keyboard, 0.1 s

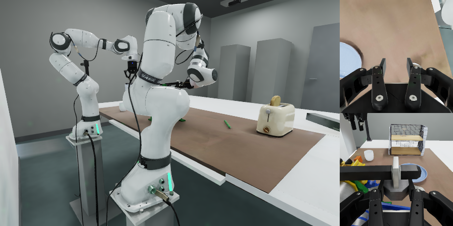R 63 89 1294, -59 25 77, 79 -3 61, 43. L -303 57 1455, 0 100 0, -97 0 -24, 43. Camera 327, 0 22 98, 100 0 0

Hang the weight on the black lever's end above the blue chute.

R> f3 e1 j1 x40
